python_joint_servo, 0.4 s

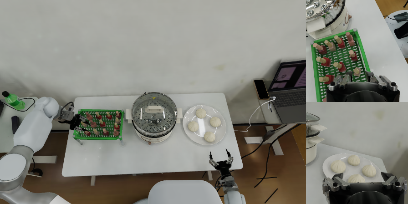R joints -107 69 50 118 12 -4 -7, 389 -383 174, 95 -2 -32, 7 -96 25, 90. L joints 125 35 -67 -65 -42 -28 67, 523 393 258, 3 -40 -92, -94 30 -16, 34. Camera 76 37 1348, 49 -3 -87, -3 -100 1
right.servo_j([-1.860, 1.211, 0.875, 2.053, 0.213, -0.072, -0.126])
right.gripper.move(0.090)
left.servo_j([2.178, 0.616, -1.164, -1.132, -0.742, -0.494, 1.174])
left.gripper.move(0.034)

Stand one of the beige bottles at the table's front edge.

left.servo_j([2.337, 0.841, -1.212, -0.797, -0.844, -0.705, 1.408])
